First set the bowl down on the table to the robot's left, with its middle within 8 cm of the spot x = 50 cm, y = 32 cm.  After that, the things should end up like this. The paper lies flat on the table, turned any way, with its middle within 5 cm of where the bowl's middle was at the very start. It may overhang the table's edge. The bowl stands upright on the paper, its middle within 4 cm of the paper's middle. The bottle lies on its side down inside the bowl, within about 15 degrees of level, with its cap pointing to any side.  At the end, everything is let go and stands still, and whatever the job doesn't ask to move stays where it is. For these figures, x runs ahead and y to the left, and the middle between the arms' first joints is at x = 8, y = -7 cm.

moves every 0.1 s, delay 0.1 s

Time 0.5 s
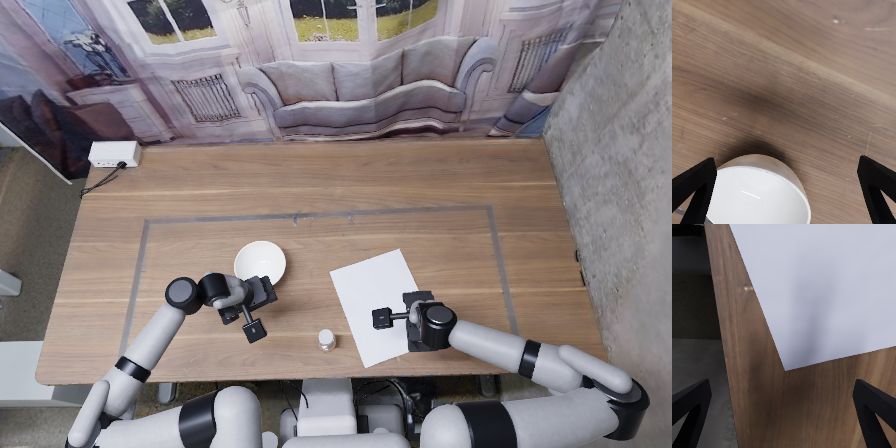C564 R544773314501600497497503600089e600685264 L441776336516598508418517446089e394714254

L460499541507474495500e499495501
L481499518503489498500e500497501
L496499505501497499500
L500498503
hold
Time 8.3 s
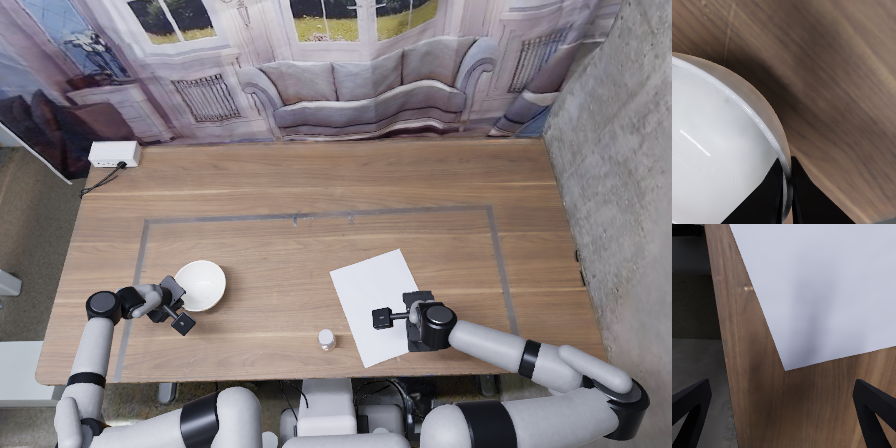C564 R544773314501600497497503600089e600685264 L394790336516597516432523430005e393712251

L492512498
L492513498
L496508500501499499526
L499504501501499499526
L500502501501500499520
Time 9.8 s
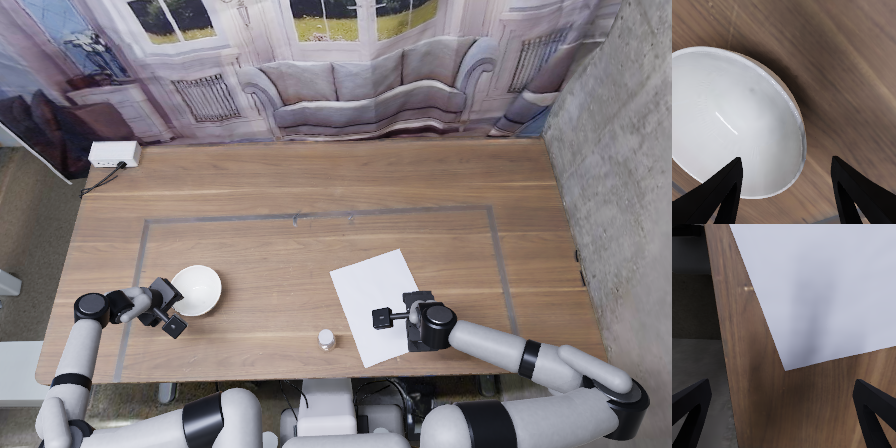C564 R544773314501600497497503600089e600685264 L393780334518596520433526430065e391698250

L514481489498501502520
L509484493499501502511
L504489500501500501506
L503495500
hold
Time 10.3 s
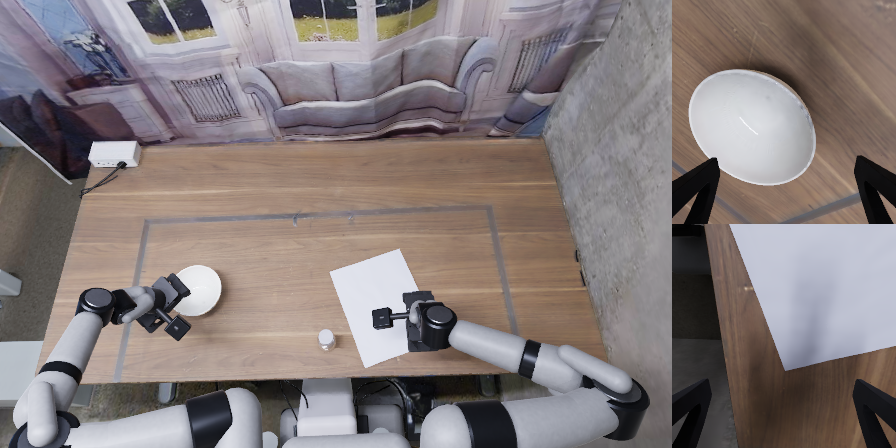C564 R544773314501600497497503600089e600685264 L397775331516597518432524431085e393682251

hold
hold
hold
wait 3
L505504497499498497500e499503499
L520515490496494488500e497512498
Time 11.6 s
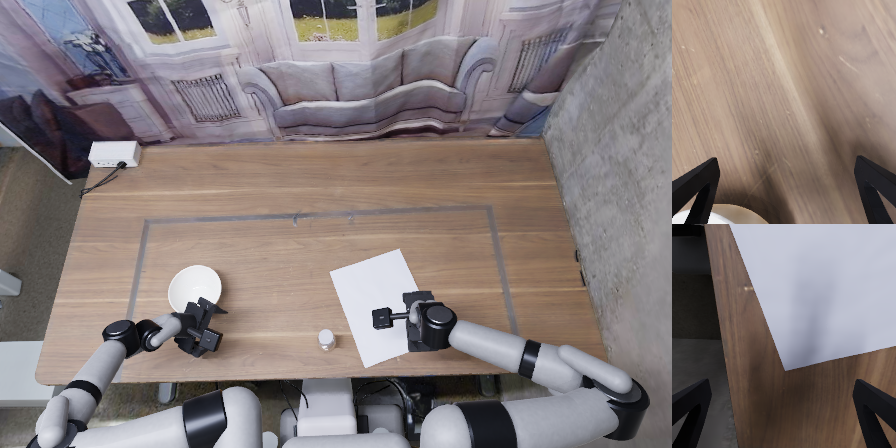C564 R544773314501600497497503600089e600685264 L430789321564575516478537410085e392698249

L599514474479482458500e507548499
L591503481480485463500e510544501
L575493491483488469500e511536503
L555492494486492477500e510527503
L533495496491496487500e507517502
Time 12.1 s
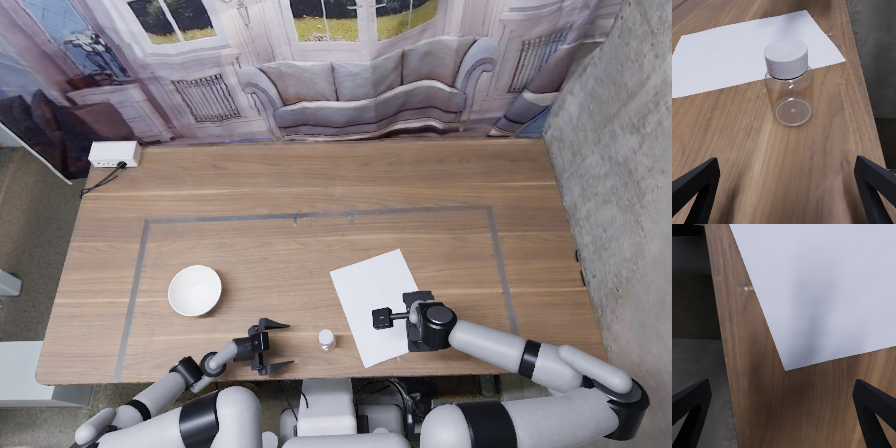C564 R544773314501600497497503600089e600685264 L473792310594529518518504402085e395716248

L512499499497499495500e503507501
hold
L499500502
hold
hold
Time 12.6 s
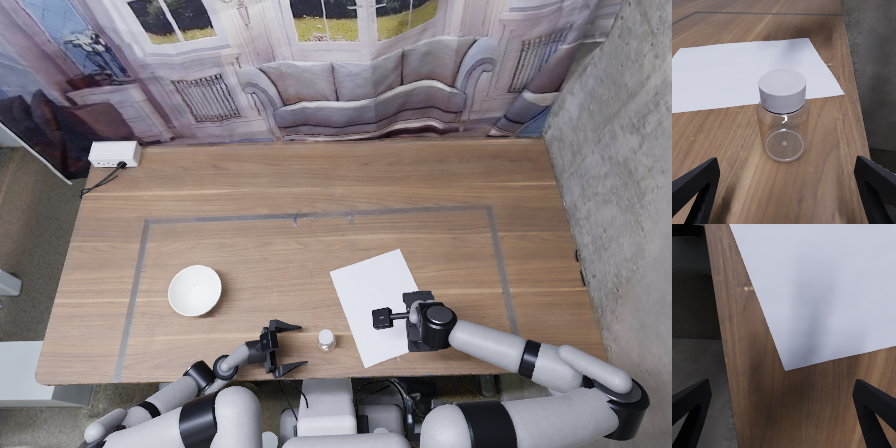C564 R544773314501600497497503600089e600685264 L475792310595526519519500402085e397719249

hold
hold
hold
L505502501
L511503502
L515504503
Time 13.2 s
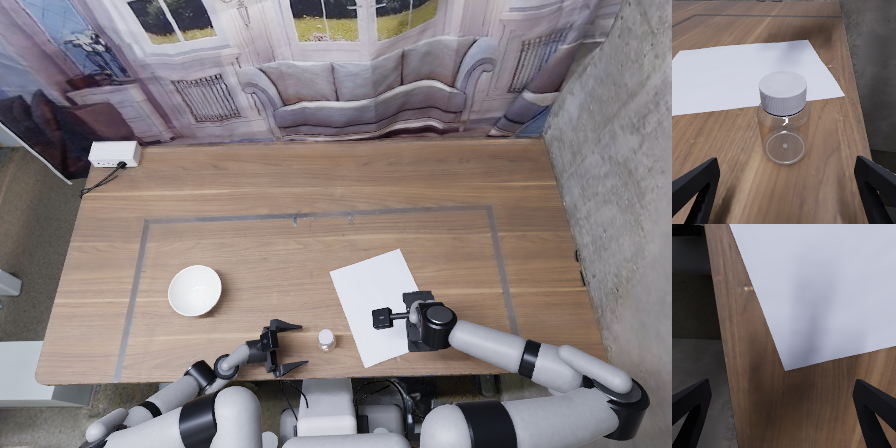C564 R544773314501600497497503600089e600685264 L477792310595525518519501402085e397720249

L512505503
L512504504
L513505504
L514505504
L515506503
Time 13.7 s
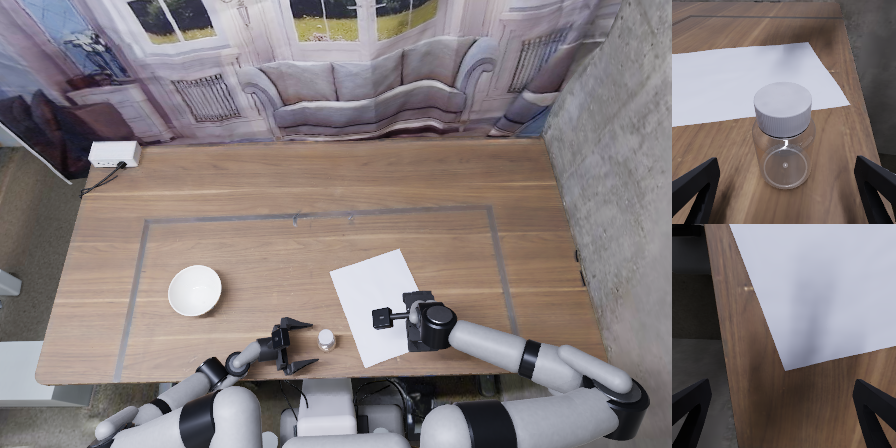C564 R544773314501600497497503600089e600685264 L484793312595525518518501402085e399725250

L514506503
L513506503
L513507504
L513507503
L514506503
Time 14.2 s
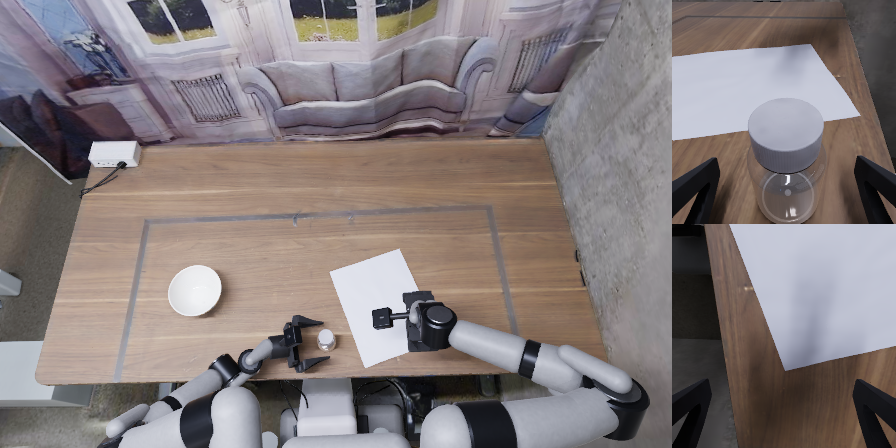C564 R544773314501600497497503600089e600685264 L491795314595525518518501402085e402729251

L511506503
L505505502500499501460
L501504500500499502460
L499504500500498502463
L499503500500499501484
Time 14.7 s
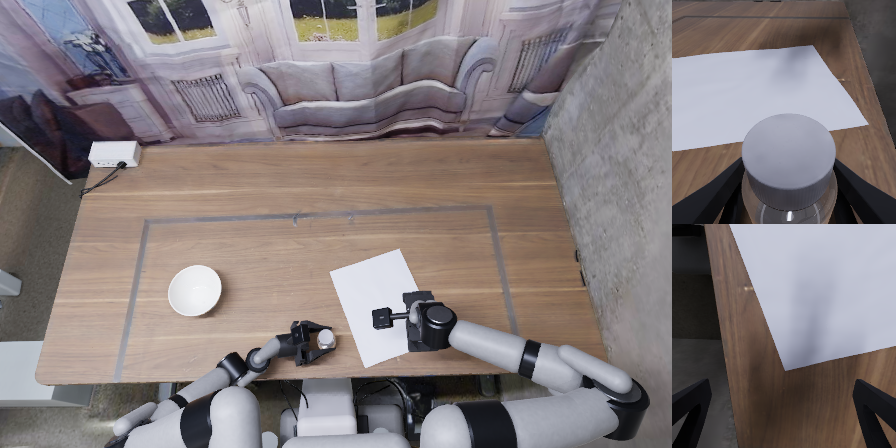C564 R544773314501600497497503600089e600685264 L494796315595525518519501402046e403731252

L499503500500499501489
L499502500500500501489
L499501500500500501490
L497492501
L495484502
L484472507
L475465511
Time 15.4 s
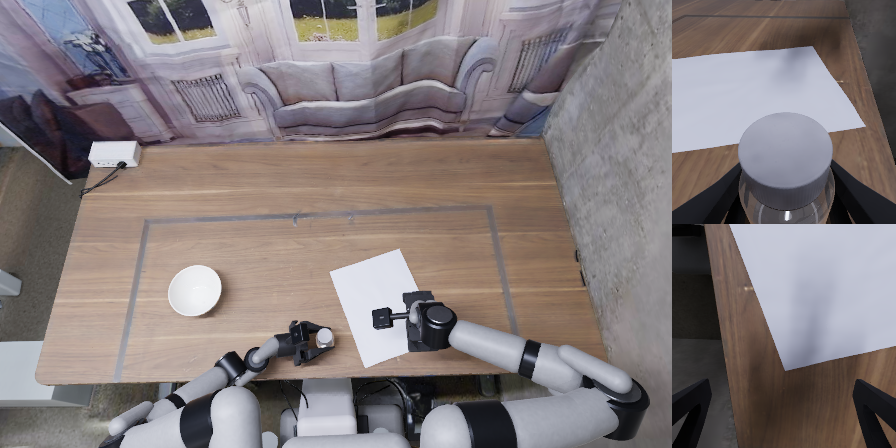C564 R544773314501600497497503600089e600685264 L492791315595526519519501402045e401727252

L475470510
L482476506
L492485503
L499492500
L502494499
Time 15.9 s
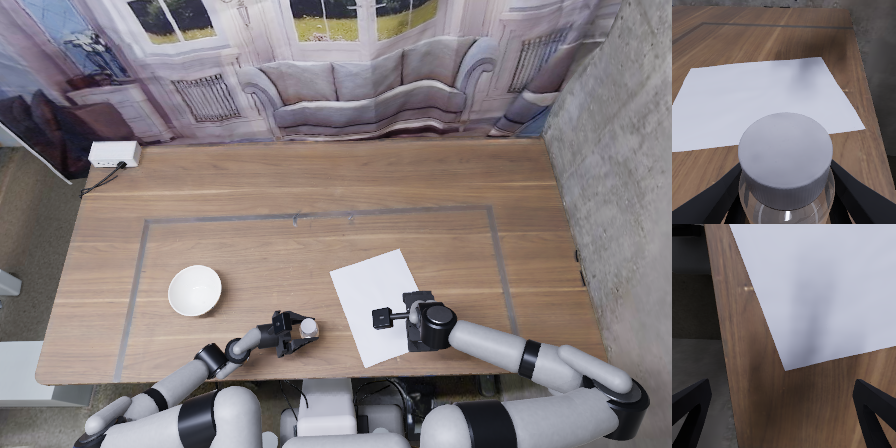C564 R544773314501600497497503600089e600685264 L483784318594527519520500402045e397717252

L502495499
L502495499
L501495499
L501496500
L500498500
hold
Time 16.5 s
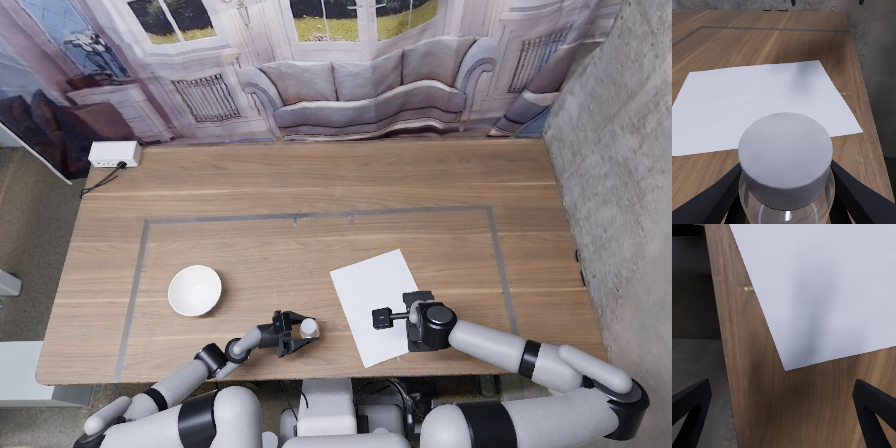C564 R544773314501600497497503600089e600685264 L484782318595526519519500402045e397717252

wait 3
L499499500501501501490e500499500
L495500501505505505490e499496501
L488502502509511511490e498493502
L479505504513515518490e496489503
L468508507515518524490e495485503
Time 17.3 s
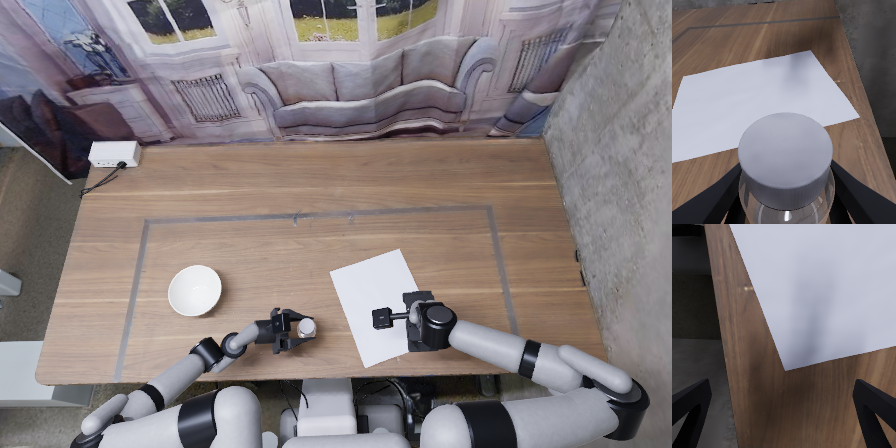C564 R544773314501600497497503600089e600685264 L480782319592537510505514401045e396714253

L458510510516520529490e495483503
L445511517516520534490e495481503
L433508524516519538490e496479503
L422501531515516541490e496478502
L414491536514512542490e496478501
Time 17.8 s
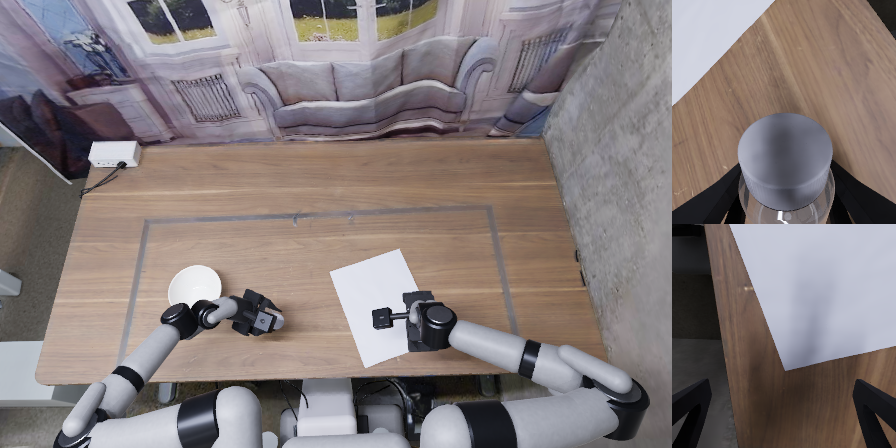C564 R544773314501600497497503600089e600685264 L450786327554584498456527414045e394705254

L411481538513508542490e497478500
L414472537512505540490e498480500
L422464534510502535490e498483499
L435462528509500529490e499485499
L451469520507499522490e499489499
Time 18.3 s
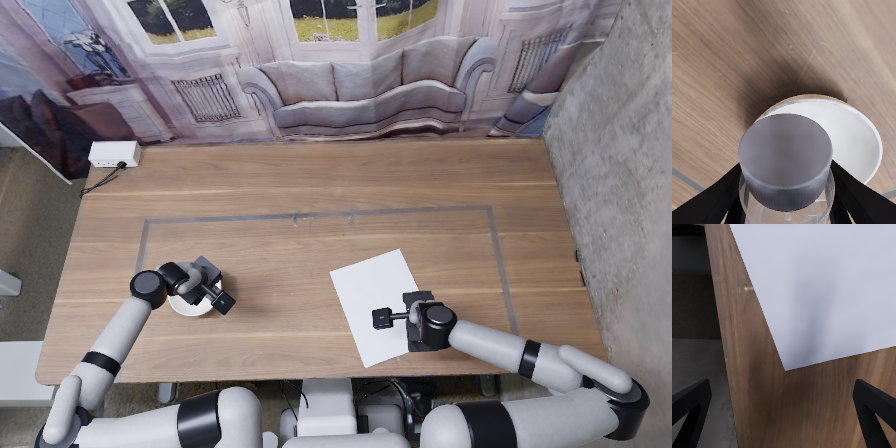C564 R544773314501600497497503600089e600685264 L409770344491599513437505423045e393696254

L471481510504499514490e500494499
L488493504501499506490e500498500
L496499501
L498502500
L497502501
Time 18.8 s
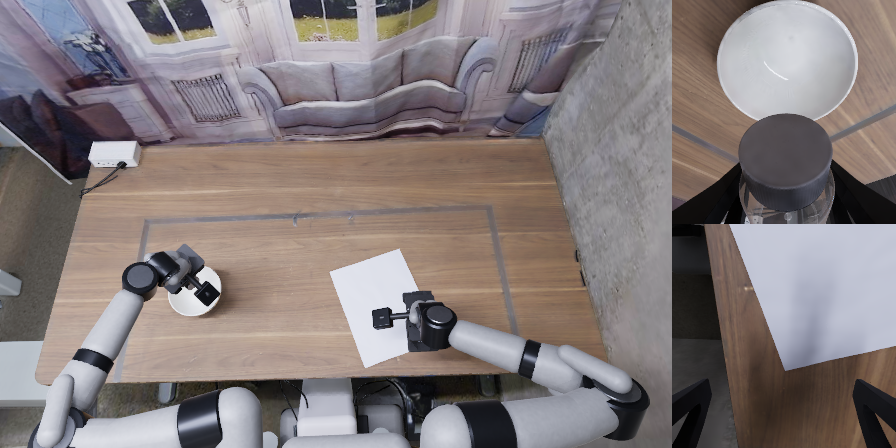C564 R544773314501600497497503600089e600685264 L402765347479597516436499423045e392693254

L497502501
L497502501
L498502500
hold
hold
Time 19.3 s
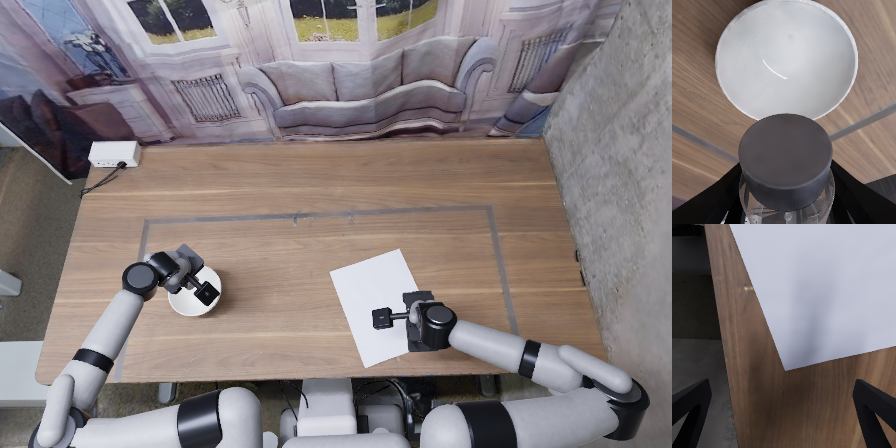C564 R544773314501600497497503600089e600685264 L402765347479596516437499422045e393694254

hold
L500506500
L500512500
L501516499
L502514498
L502513500
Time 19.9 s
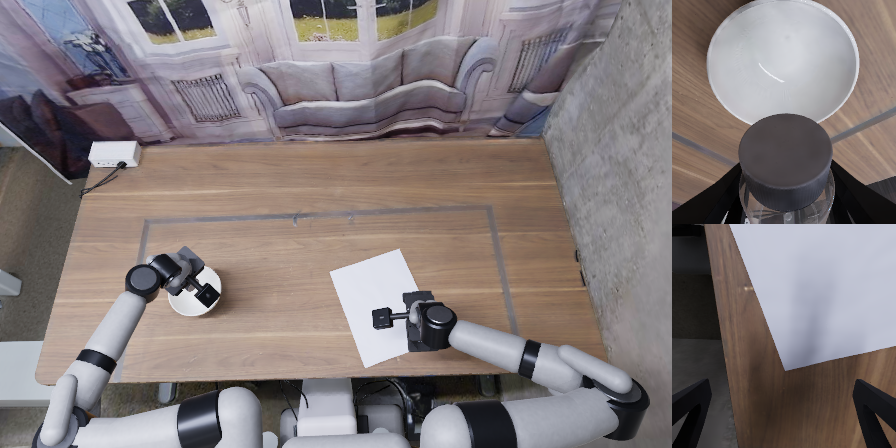C564 R544773314501600497497503600089e600685264 L401770346478596515437498422045e393697254

L502513502
L503516500
L503517500
L502517500
L503514500
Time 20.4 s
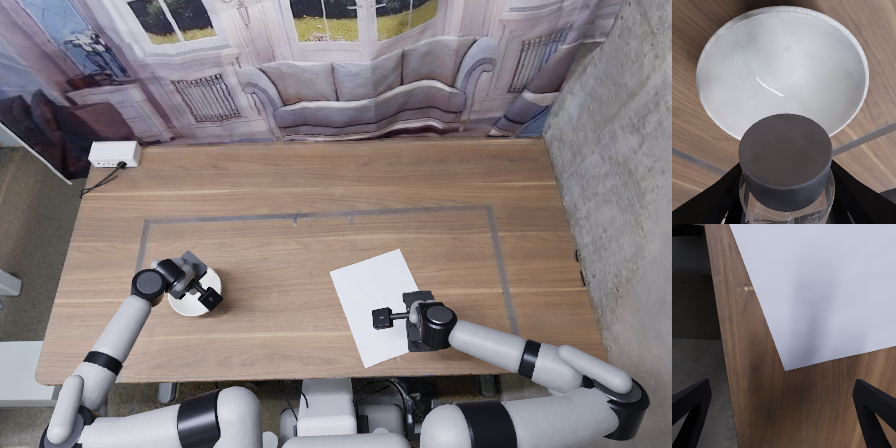C564 R544773314501600497497503600089e600685264 L401776347477596515437498422045e393701255

L504514500
L503514501
L502516500
L503517499
L503517500
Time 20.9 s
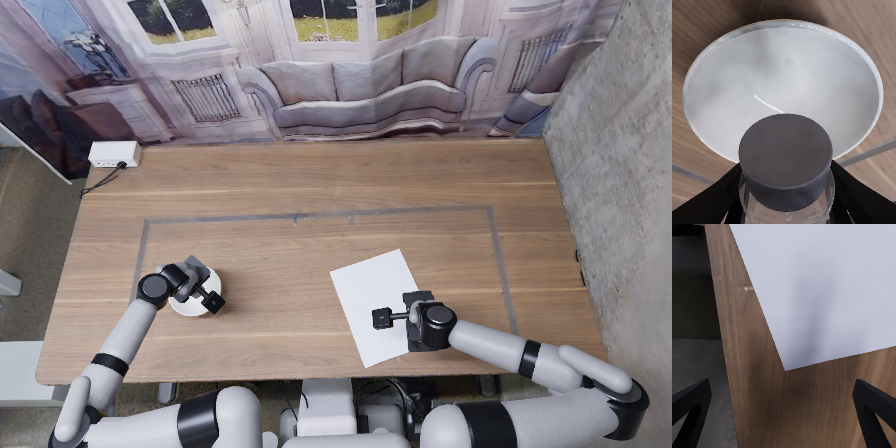C564 R544773314501600497497503600089e600685264 L401783346478596515437498422045e393706255

L503514500
L503513500
L503514501
L503517500
L504517499
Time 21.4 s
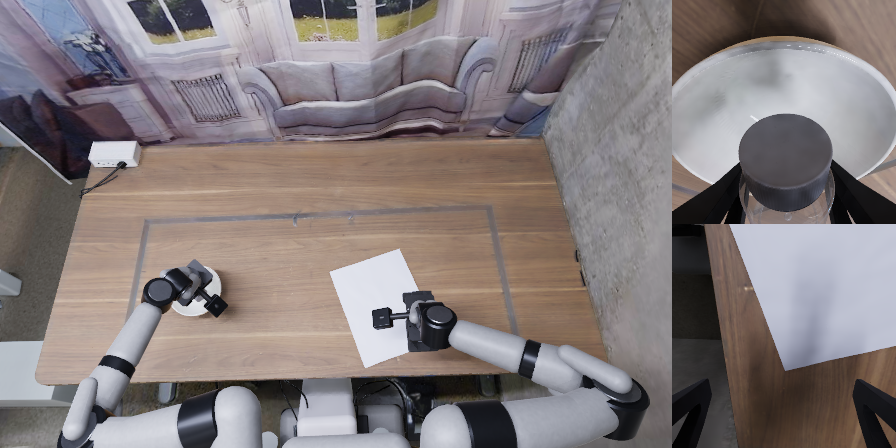C564 R544773314501600497497503600089e600685264 L401790346477596516437498422045e394710255

L504517499
L503513500
L504513500
L503514501
L503517500
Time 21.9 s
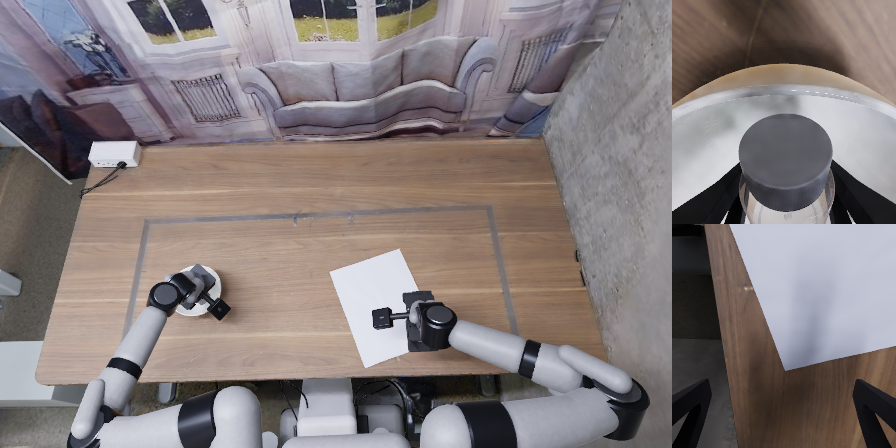C564 R544773314501600497497503600089e600685264 L401796346477596516438498422045e396715256

L505512499
L505506499500501498514
L503501501501501498514
L503500501501501499510
L503500500
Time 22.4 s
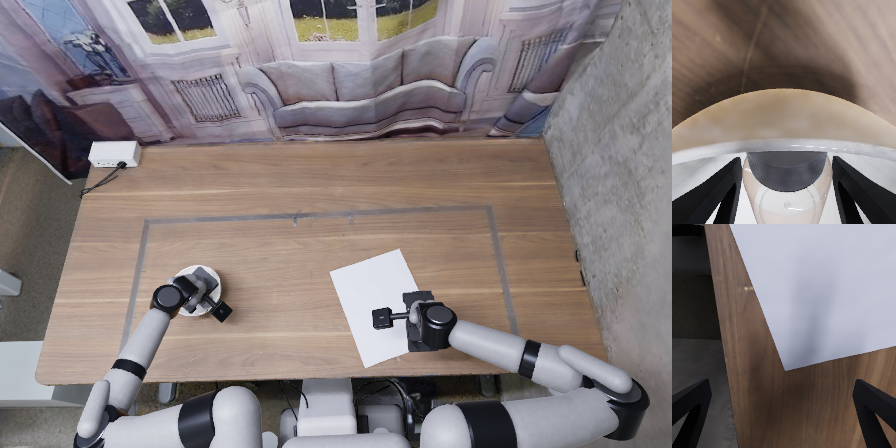C564 R544773314501600497497503600089e600685264 L402799346478596516438499422057e396717256

L502500500
hold
hold
L502490500
L501480500
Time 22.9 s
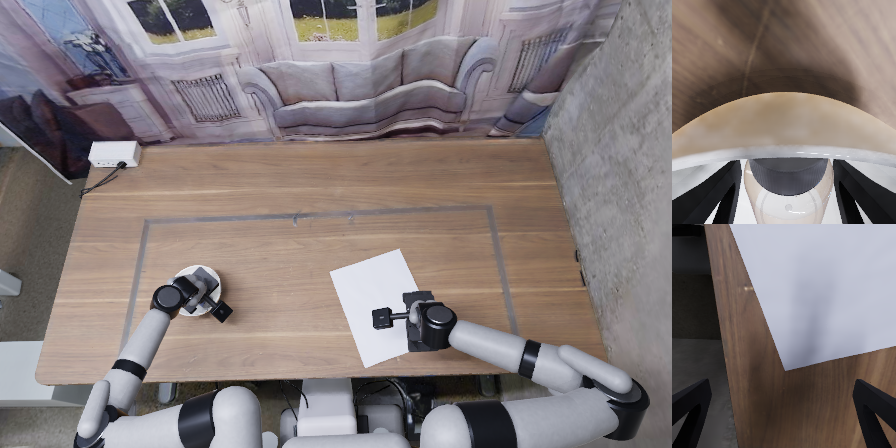C564 R544773314501600497497503600089e600685264 L402799346479596516437499422057e395714255

L496465494500500497500
L488453491500500495500
L476451484502501490493
L472456475502501486493
L467462468500501486490
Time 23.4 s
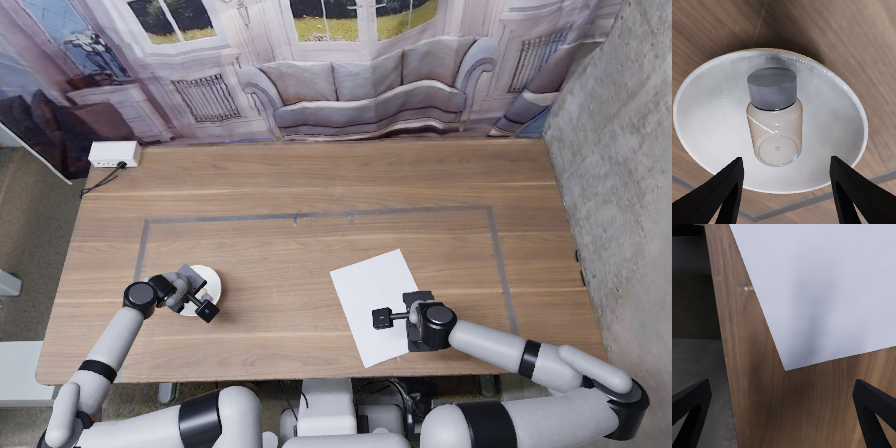C564 R544773314501600497497503600089e600685264 L399779339497598519436513424050e392695252

L466464469500500486495
L472471477500499489495
L480476486501500492500
L492487494501500496500
L496496497
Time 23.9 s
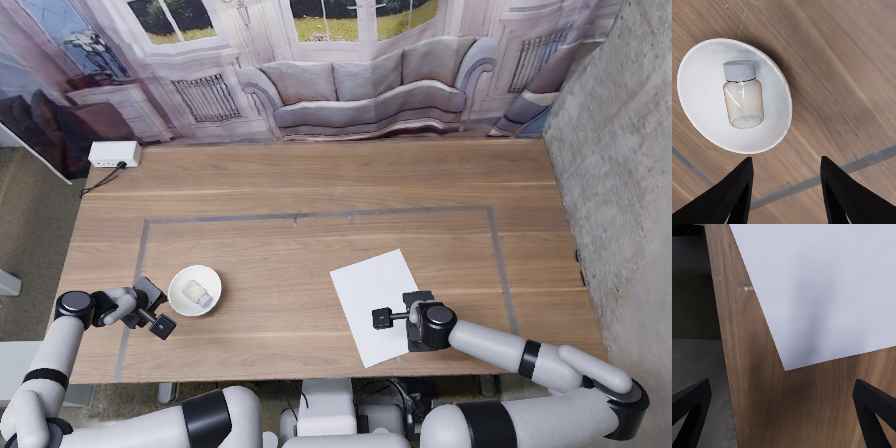C564 R544773314501600497497503600089e600685264 L389768328515597519438524425042e394677248

L499498500
L499498502
L499498502
L499498502
L499498501
hold
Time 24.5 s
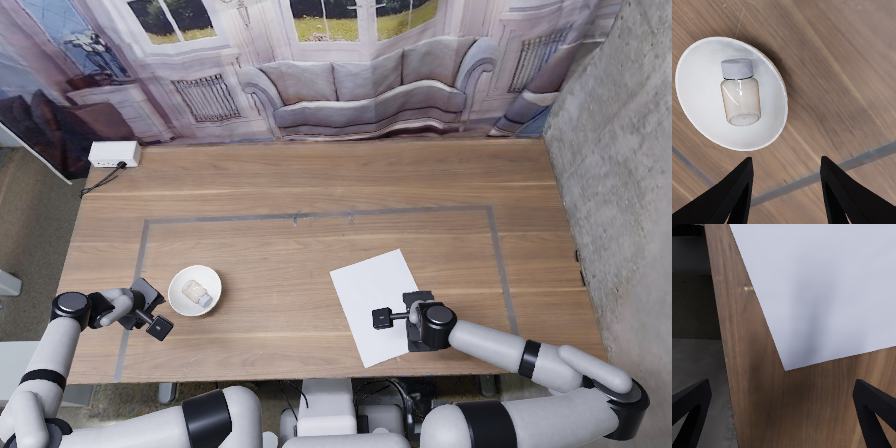C564 R544773314501600497497503600089e600685265 L388767328515597519439524425042e394676248

hold
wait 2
R498505502500500502500e500503501
R491517508500501508500e502513503
R482531515500503516500e503525506
R475543518499506523500e503536506
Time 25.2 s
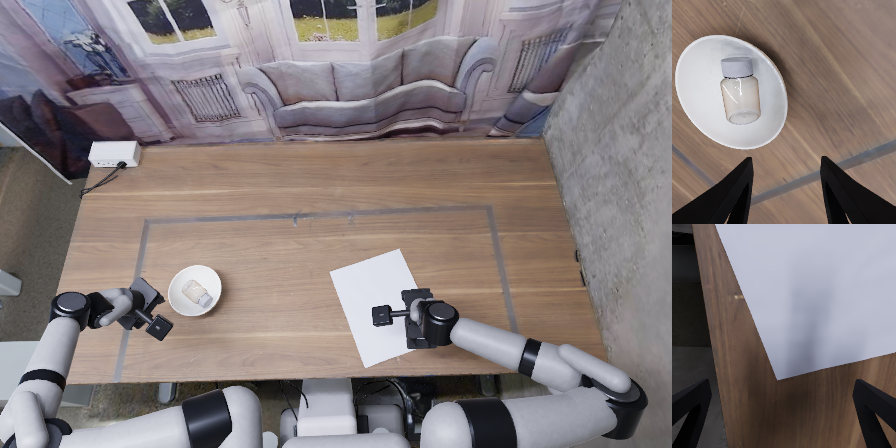C564 R541778319490600499498500600089e600690265 L388767328515597519439524424042e394676248

R471546520501511528500e503543503
R475543523503516529500e502545499
R482537522503519527500e501542495
R491529520503518522500e500535494
R496518512501513514500e499523495
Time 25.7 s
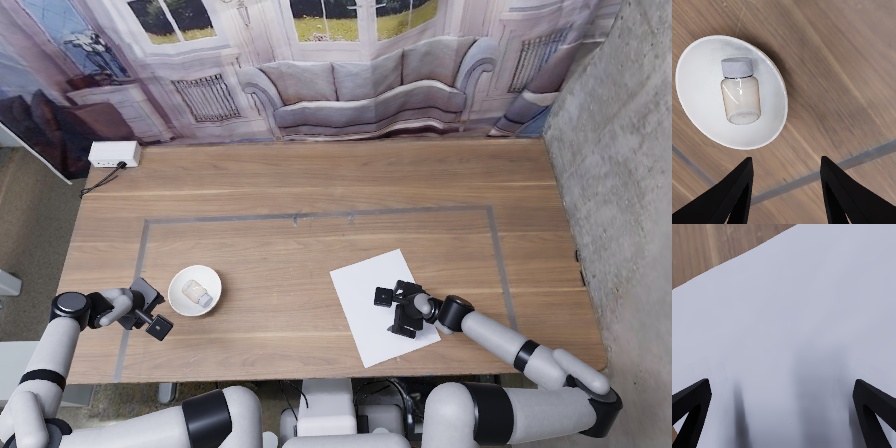C564 R531796332449585514523498597089e601706265 L388767328515597519439524424042e394676248

R497508504499506506500e499511498
R496501501
R497497502
R498498502
R499498502
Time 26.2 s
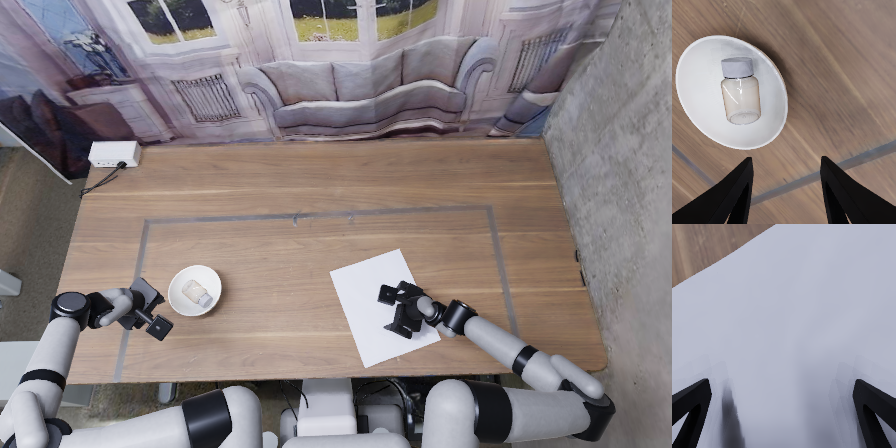C564 R531799332446583516528500596089e601711264 L388767328515597519439524424042e394676248

R498498502
R498498501
hold
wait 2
R500501500501500500490
R499503500500500500490
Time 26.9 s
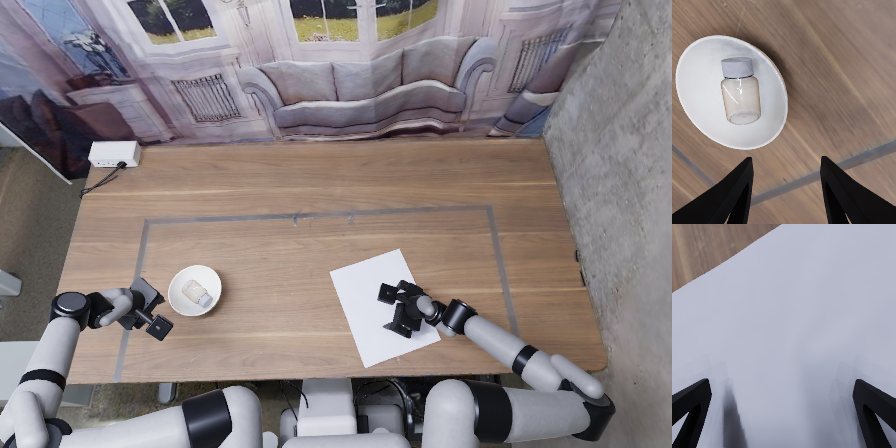C564 R531798333446582516529500596084e601711265 L388767328515597519439524425042e394676248

R498506500500500500475
R498507500500500500481
R501508499500500499471
R502508499500500499482
R502506500501499499481
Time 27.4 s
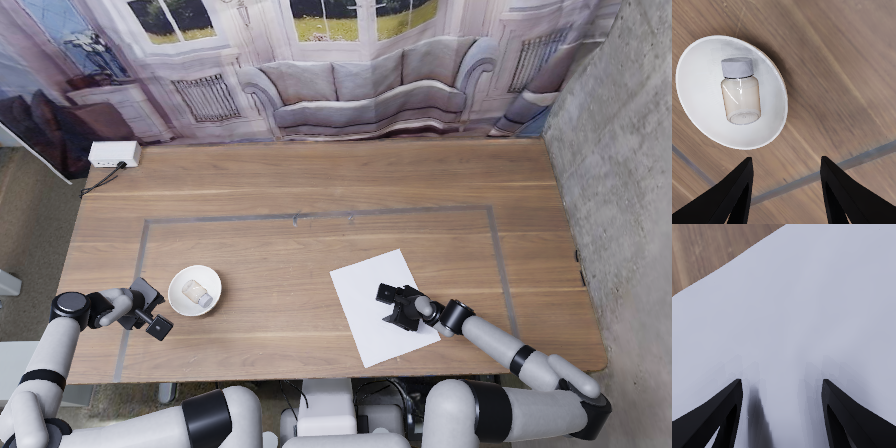C564 R529800333445582516529501596038e600713265 L388767328515597519439524424042e394676248

R502506499501499499492
R502506500501499499495
R502507500
R503507500
R502508501
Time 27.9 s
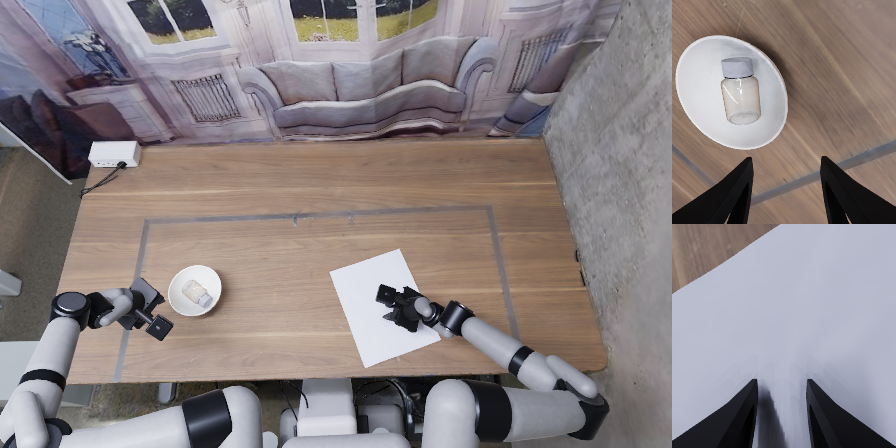C564 R529802332444581516530502595030e600714265 L388767328515597519439524424042e394676248

R502509501
R500510501
R500510501
R501510501
R502510499
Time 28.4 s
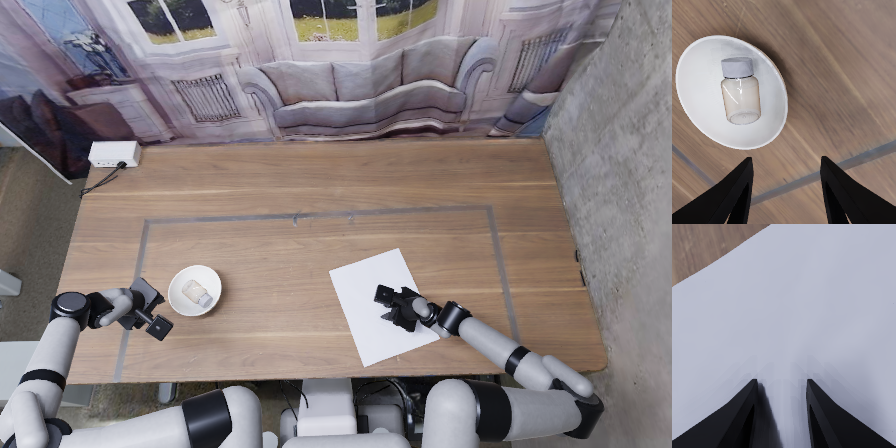C564 R528804334443581517529501596030e599716265 L388767328515597519439524424042e394676248

R503509498
R503509497500499497500
R503509497500499497500
R494508500500499497500
R486508503
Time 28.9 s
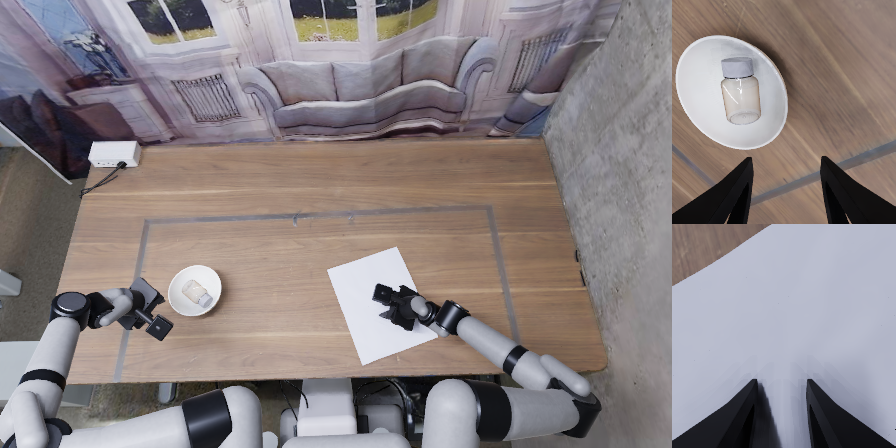C564 R526804335444581517529500596030e598718267 L388767328515597519439524424042e394676248

R475508506
R469507506
R477507503
R475507502
R473507506
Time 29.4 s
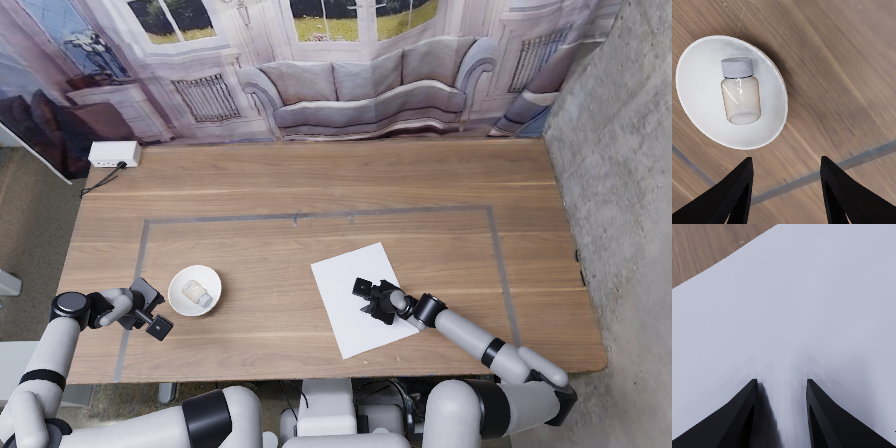C564 R513804339444581517530501596030e591725272 L388767328515597519439524424042e394676248

R478507505
R475507503
R472508507
R478509507501499497500
R475509503
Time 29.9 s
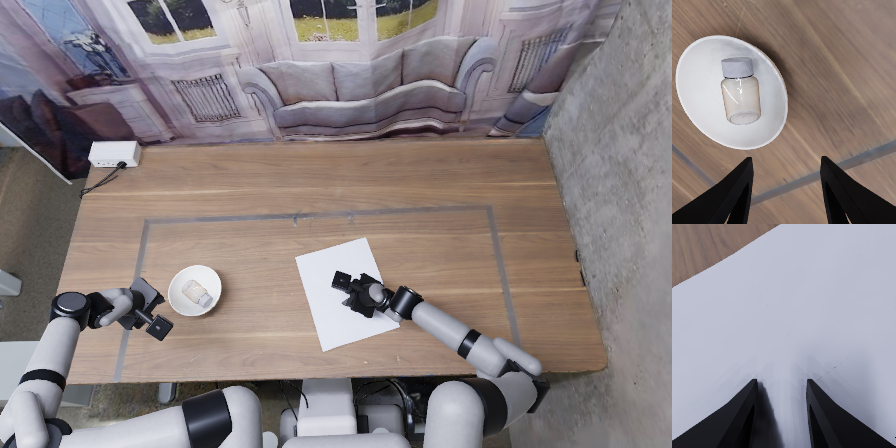C564 R498803344443580517529500596030e583731278 L388767328515597519439524424042e394676248

R472509506
R479509505500499497500
R477509502
R473508505
R480509505500499497500
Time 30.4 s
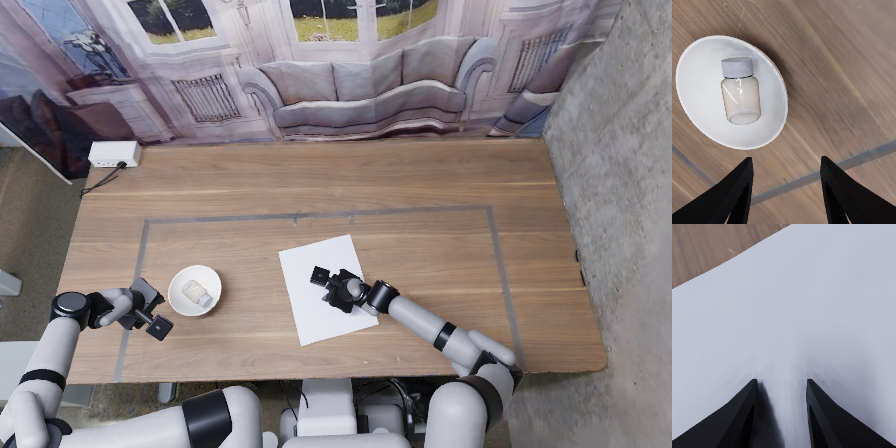C564 R486804348443581517530500595030e572736283 L388767328515597519439524424042e394676248

R478508502
R474508505501499497500
R480509506501499497500
R477509504
R474508507500499497500
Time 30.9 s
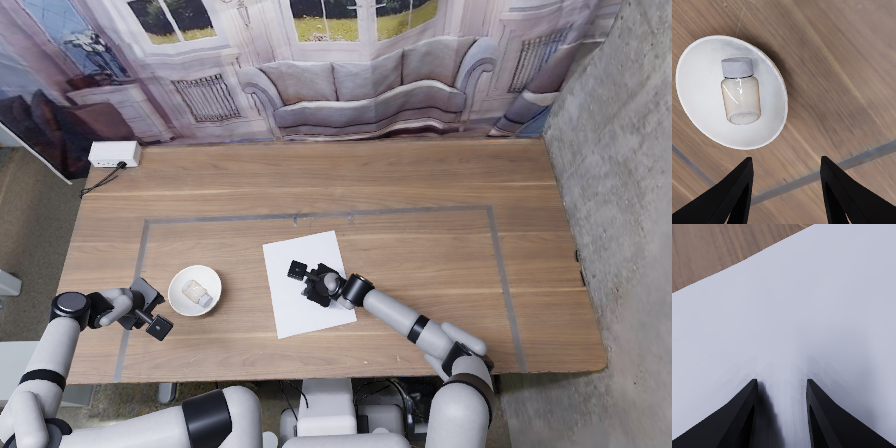C564 R472804351443580517529501596030e560739288 L388767328515597519439524424042e394676248

R481509506500500496500
R479509503500499497500
R474509507501499497500
R480510506501499497500
R479510503
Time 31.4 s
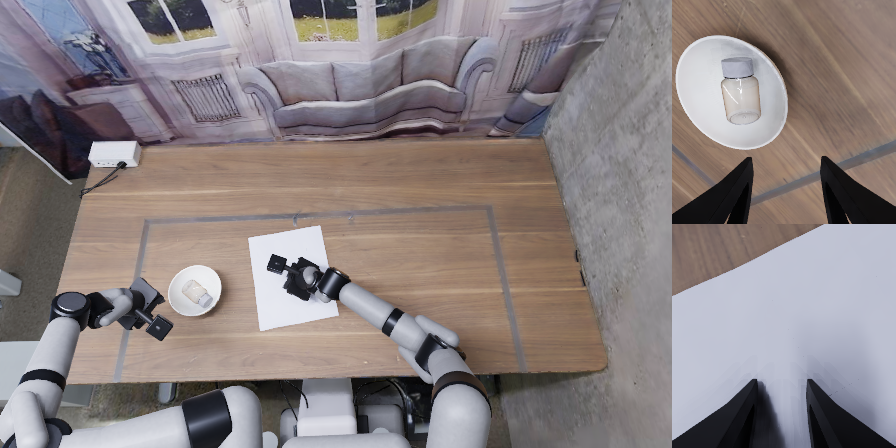C564 R458803355443580517530500596030e547738292 L388767328515597519439524424042e394676248

R475509507
R482509505500500497500
R480508502499499497500
R476509508500499497500
R481510506500499497500
